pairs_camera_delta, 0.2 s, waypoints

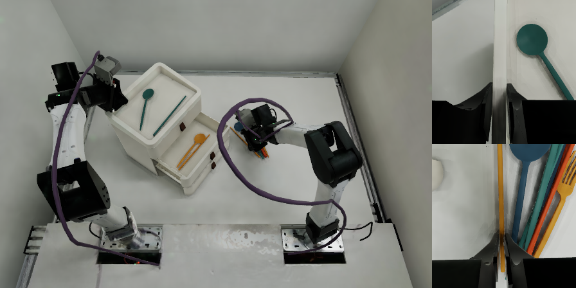R 142 11 1091, -32 10 94, 78 -53 32, 4. L -307 -151 886, 48 -35 81, 83 48 -28, 16. Camera 964, 2 -50 -87

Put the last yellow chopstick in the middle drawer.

R: position x=+0 y=-12 z=-23 rotation rx=+0.2 ry=-0.5 rz=+0.4 grip=-4 | L: position x=+0 y=+0 z=+0 rotation rx=+0.0 ry=+0.0 rz=+0.1 grip=-16
